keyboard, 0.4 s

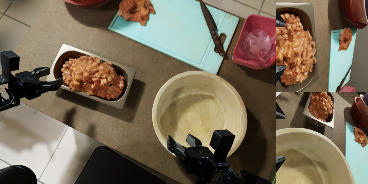R 130 717 31, -37 69 62, 90 43 6, 68. L -296 742 249, 60 62 52, 76 -24 -60, 68. Camera 902, 0 97 25, 100 0 0

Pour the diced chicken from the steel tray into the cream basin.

R> a42 r2 w40 k9 q1 j1 x21 L> a29 f5 w30 k11 e1 j1 x21
